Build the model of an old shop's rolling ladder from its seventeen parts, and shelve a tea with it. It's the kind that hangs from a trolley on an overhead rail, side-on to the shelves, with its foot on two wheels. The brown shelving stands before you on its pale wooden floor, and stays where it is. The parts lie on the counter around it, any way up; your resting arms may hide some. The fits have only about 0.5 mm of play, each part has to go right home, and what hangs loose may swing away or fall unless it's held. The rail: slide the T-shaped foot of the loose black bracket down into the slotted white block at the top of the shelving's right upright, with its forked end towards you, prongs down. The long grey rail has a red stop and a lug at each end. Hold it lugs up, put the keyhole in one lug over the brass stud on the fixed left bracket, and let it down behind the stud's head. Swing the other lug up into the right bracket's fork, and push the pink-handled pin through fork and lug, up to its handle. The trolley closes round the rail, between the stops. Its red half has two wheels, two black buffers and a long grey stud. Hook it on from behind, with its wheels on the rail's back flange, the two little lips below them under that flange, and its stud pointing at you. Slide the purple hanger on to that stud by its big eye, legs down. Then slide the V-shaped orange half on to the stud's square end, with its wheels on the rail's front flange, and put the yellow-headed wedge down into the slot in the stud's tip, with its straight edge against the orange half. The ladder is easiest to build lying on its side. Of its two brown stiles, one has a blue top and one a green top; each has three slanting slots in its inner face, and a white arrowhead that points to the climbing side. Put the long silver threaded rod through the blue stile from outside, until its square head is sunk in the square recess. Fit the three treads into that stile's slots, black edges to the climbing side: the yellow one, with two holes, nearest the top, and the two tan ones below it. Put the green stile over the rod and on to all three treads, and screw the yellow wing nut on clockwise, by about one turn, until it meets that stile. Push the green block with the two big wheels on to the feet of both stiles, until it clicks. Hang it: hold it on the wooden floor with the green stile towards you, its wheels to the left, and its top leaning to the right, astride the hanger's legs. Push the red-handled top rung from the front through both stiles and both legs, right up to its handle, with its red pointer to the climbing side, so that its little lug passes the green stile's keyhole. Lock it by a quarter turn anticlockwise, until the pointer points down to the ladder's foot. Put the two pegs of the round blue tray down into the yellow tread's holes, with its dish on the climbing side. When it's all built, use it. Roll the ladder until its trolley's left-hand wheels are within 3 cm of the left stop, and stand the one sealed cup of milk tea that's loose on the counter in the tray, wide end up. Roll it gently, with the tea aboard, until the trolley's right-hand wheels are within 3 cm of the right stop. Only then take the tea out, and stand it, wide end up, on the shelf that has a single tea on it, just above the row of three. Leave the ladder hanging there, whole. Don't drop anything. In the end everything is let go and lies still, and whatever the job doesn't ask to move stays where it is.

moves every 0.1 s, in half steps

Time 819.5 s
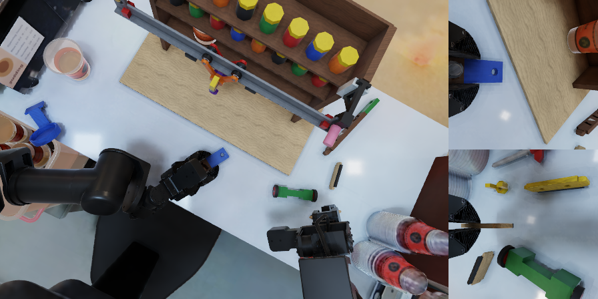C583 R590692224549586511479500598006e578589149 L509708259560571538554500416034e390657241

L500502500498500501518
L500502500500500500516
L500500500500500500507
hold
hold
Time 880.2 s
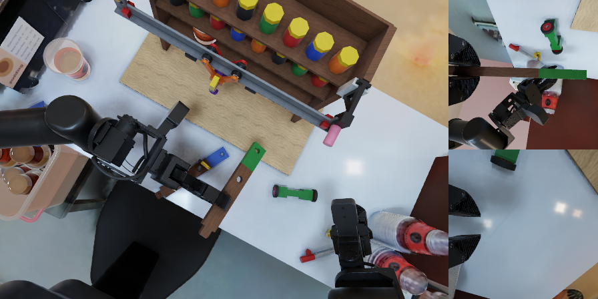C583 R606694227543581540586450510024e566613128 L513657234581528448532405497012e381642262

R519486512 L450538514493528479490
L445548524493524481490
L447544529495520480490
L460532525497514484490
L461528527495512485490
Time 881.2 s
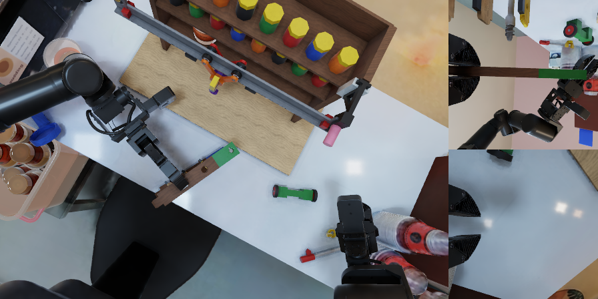C583 R607693228542581540586450511024e568612130 L492673243567502425503400499012e388641266

L481520511498508494490e510482522
L488512508499504496490e505480521
L492520503
L498518501
L502514499
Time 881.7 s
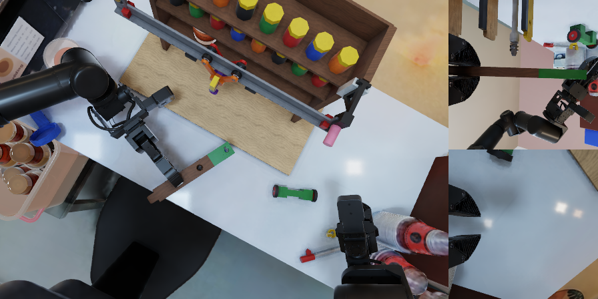C583 R607693228542581540586450511024e568612130 L489678244564500423500400500012e390639269

L502508499
L502508499
L503508501
L502508499e507492508
L503508501e505492509
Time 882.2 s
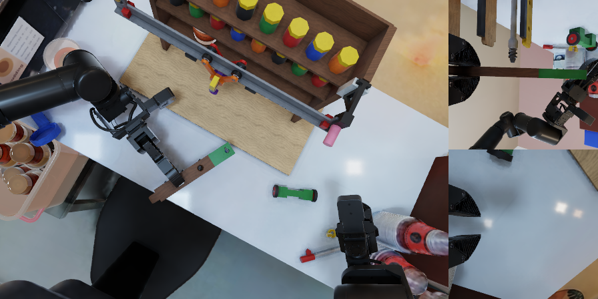C583 R607693228542581540586450511024e568612130 L489680244564500423500400500012e391639269

L498506501
hold
hold
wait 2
L500500500497500499490
L500510500
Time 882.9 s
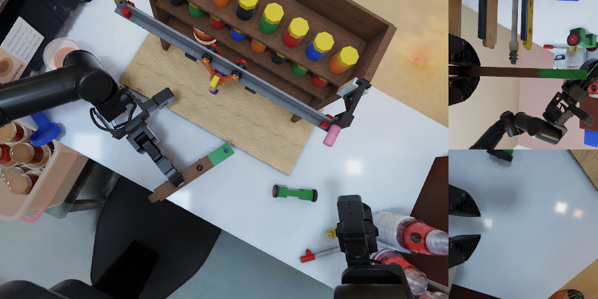C583 R607693228542581540586450511024e568612130 L489681244564499423500400501012e391638269

L500522500
L500524500
L500522500
L502516499
L502512499
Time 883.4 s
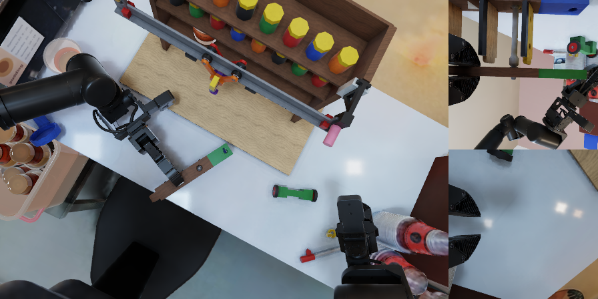C583 R607693228542581540586450511024e568612130 L489686244564499423500400501012e393639269

L502512499
L500508500
L500506500
L500508500
L502508499
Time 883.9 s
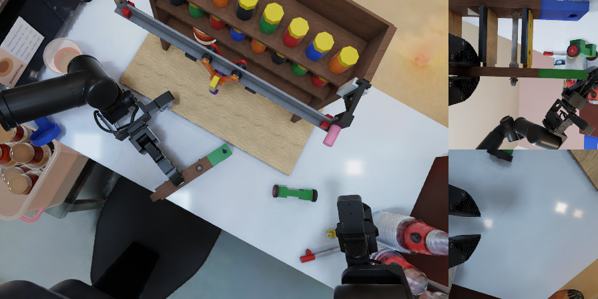C583 R607693228542581540586450511024e568612130 L489688244564499423500400501012e394640268

L502508499
L502510499
L500508500
L500504500
hold
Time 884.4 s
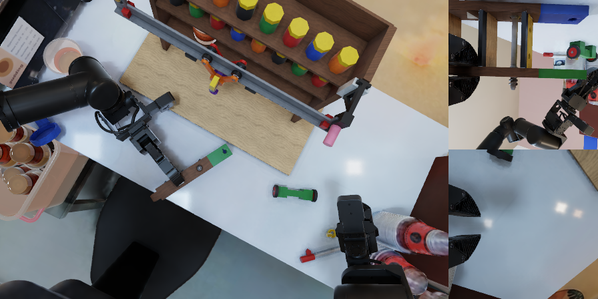C583 R607693228542581540586450511024e568612130 L489689244564499423499400501012e395640268

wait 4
R501500504503498501500e499500498
R501496515505496502500e499500498
R504490528509492501500e500500500
R503482545511488502500e501500502
R500476553514484504500e501500502
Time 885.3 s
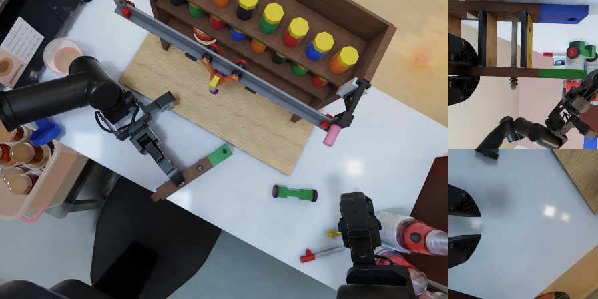C583 R607692234538580547586451513024e568612130 L489689244564499423499400501012e395640268

R499470562516476503500e501500502
R494468561513470502500e501500502
R488468555511466500500e501502504
R477466550508460499500e501502504
R471472538502456499500e501502504
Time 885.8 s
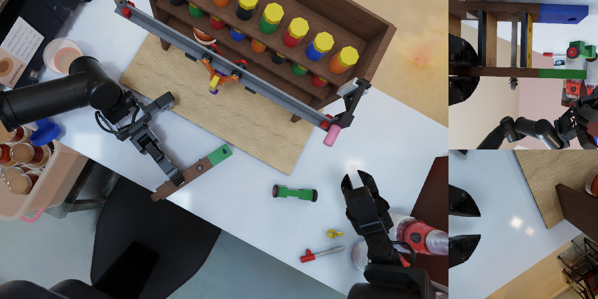C583 R601683250516575564579451537024e568612130 L489689244564499423499400501012e395640268

R467478522496454495500e501502504
R465490504491450493500e501500502
R464506481484448491500e501500502
R473518459478448486500e501500502
R477526440471450485500e501502502
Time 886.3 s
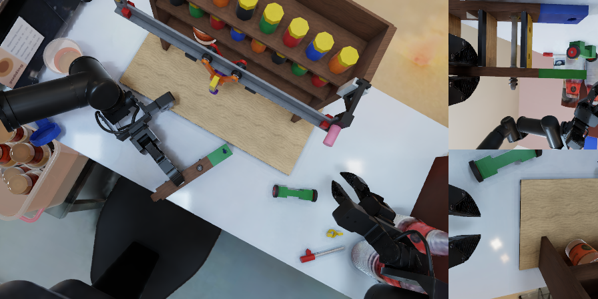C583 R592685245493584554547455576024e568612131 L489689244564499423499400501012e395640268

R490532425467452484500e501502502
R499534413464456483500e501500504
R511536405462460482500e501500502
R519530402462464484500e501500502
R527524408465470485500e501500502
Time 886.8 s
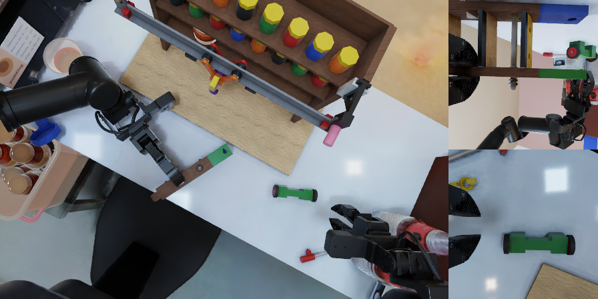C583 R593694221493598518508483598024e568612132 L489689244564499423499400501012e395640268

R528518418469476485500e501500502
R527512431474480488500e500500500
R520506448480486490500e500500500
R513502472490492495500e500500500
R504500492e500500500
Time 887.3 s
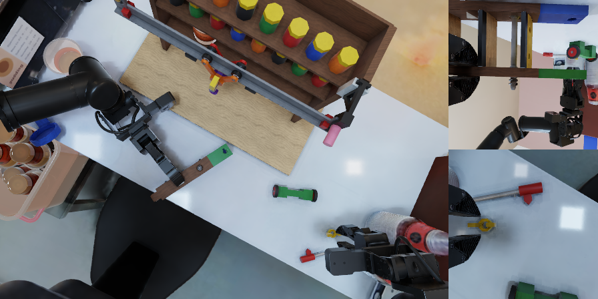C583 R597696207500600500493500600024e568613132 L489689244564499423499400501012e395640268

hold
hold
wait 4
R502516499
R502534499
R497544499499498503500
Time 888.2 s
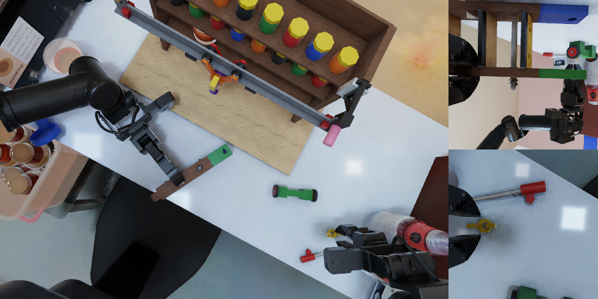C583 R598700207500600499492501600024e568614133 L489689244564499423499400501012e395640268

R498542501
R501534502
R498526501
R498514501500500500476
R498506501500500500476
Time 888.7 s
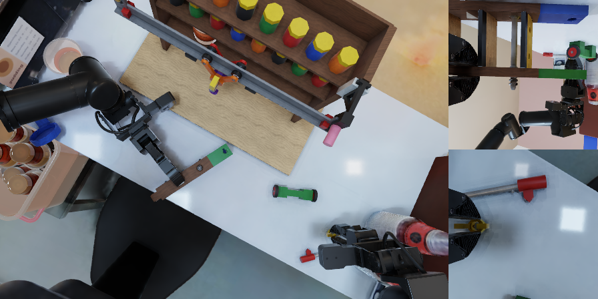C583 R598707207500600499492501600012e567618135 L489689244564499423499400501012e395640268

R501502502500500500484
R500502500501500502494
R499502498501500502494
R497502499500500500494
R497484499
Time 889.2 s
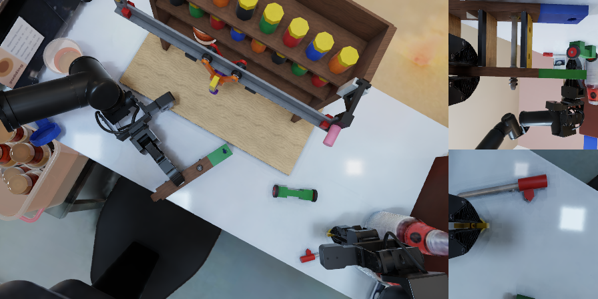C583 R598706207499600499492501600007e567617135 L489689244564499423499400501012e395640268

R497466499
R504446499
R502438499
R502462499
R502488499
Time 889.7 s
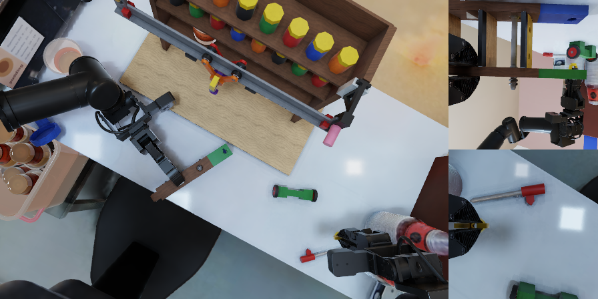C583 R598696207499600500492500600007e569612133 L489689244564499423499400501012e395640268

hold
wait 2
R491496505497490499494
R481494511497482497494
R470490523497470497494
R463486528496464495494
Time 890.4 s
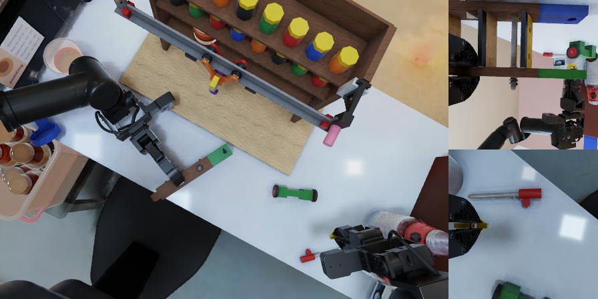C583 R594694210502600496476504597007e570612135 L489689244564499423499400501012e395640268

R459484534498462494494
R454486533499460496494
R454486531501460496494
R454486531502460495494
R451486530504460494494
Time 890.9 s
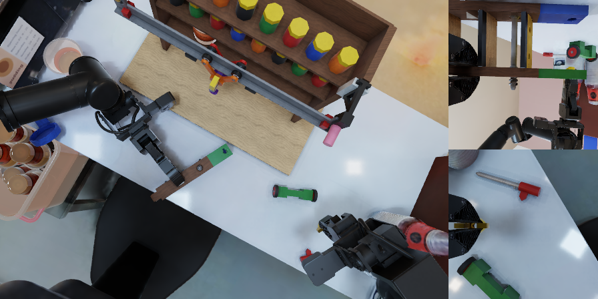C583 R583691217508600497444507583007e571615140 L489689244564499423499400501012e395640268

R451486530505462496494
R451488528505462496494e507496514
R451488528507460495494e507494513
R450486526507460495494
R448488527509462497494
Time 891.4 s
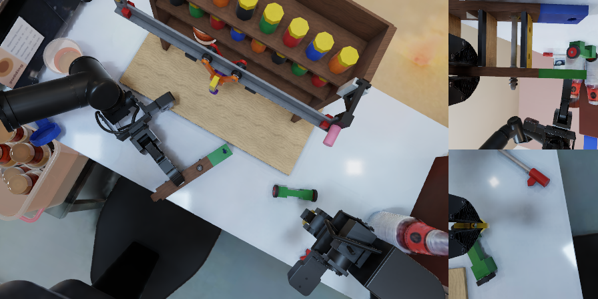C583 R570687223512599506419506559007e571616143 L489689244564499423499400501012e395640268

R446490527510460499494
R446490527510460499494
R446488527510462499494
R444488526510462499494
R445488526510462499494
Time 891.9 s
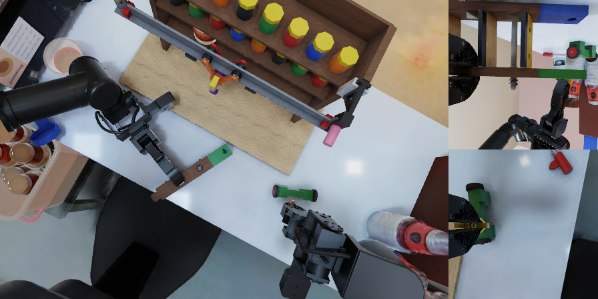C583 R558685228510598517405504531007e571619147 L489689244564499423499400501012e395640268

R445488524510460499494
R445488524508460497494
R445486524508462499494
R445486524510462499494e504500528
R446486521510460499494e506494528
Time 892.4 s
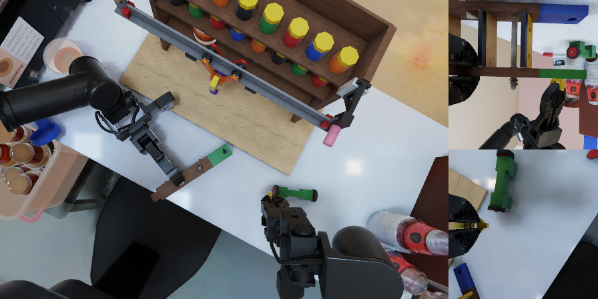C583 R545682234504596527400505497007e570622153 L489689244564499423499400501012e395640268

R447484519508460497494
R448484521508462497494
R446484521508460497494
R446484521506460498494e512478540
R449482522505460496494
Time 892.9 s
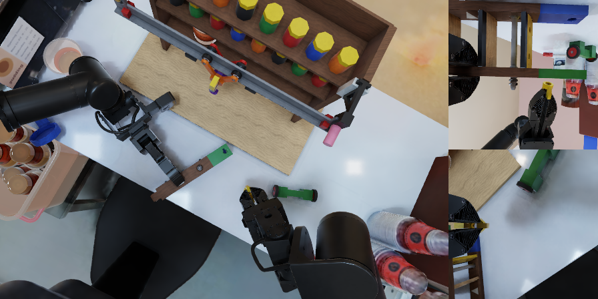C583 R531679238494594532408507462007e571622163 L489689244564499423499400501012e395640268

R456480520506460494494
R455482518507460495494
R455480516504460494494
R456480513502460493494e512452545
R455482518504458492494
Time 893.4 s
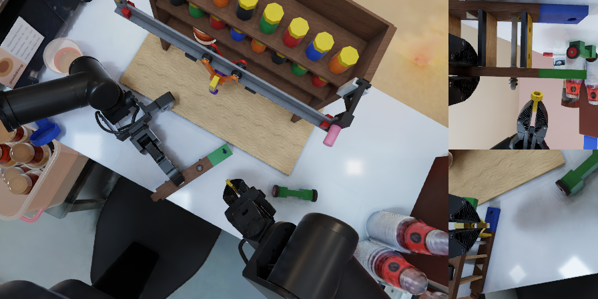C583 R519675243486594532429513431007e574611174 L489689244564499423499400501012e395640268

R459482517504458492494
R457484511499460492494
R461486510499460490494e503440552
R464488513499460490494e503426550
R474490509498462488494
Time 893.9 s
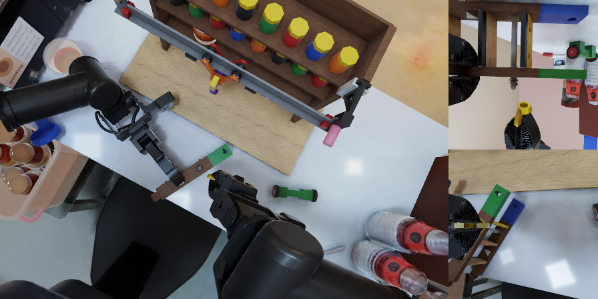C583 R509671247482595526459517410007e574599186 L489689244564499423499400501012e395640268

R475492509497462486494
R475494509495460487494e488424544
R480496509496460489494e486422539
R491496512495462487494
R492500507495464487494
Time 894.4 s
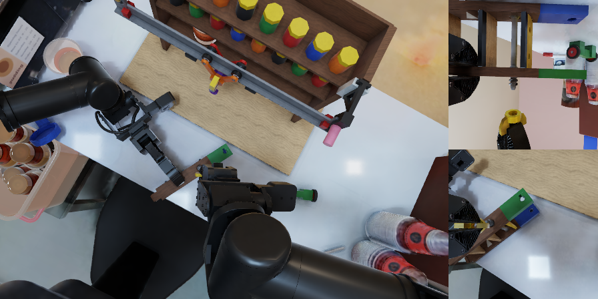C583 R503670250484597517495516401007e572583195 L489689244564499423499400501012e395640268

R493500509496464489494
R494502506496462489494
R496502508496464489494
R498504505494464489494
R501504508496462489494
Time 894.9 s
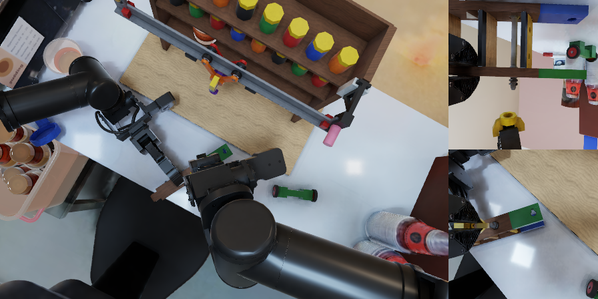C583 R501670251488599508530512405007e567573201 L489689244564499423499400501012e395640268

R502504506496464489494
R501506504496464489494
R502506506496462489494
R504506505494464489494e472464523
R505504507496464489494e468460524
